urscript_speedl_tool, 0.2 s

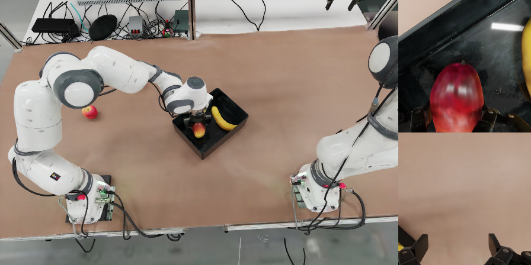R 560 604 852, -2 100 -5, 100 1 -2, 84. L -18 1041 541, 1 100 -3, 98 -1 18, 59. Camera 1076, -1 90 44, 100 1 0

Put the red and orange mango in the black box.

speedl(in_tool([0.000, 0.000, 0.000, 0.00, 0.00, 0.00]), a=5) # right
rq_move(2) # right
speedl(in_tool([0.000, 0.000, 0.004, 0.02, -0.01, -0.03]), a=5) # left
rq_move(198) # left
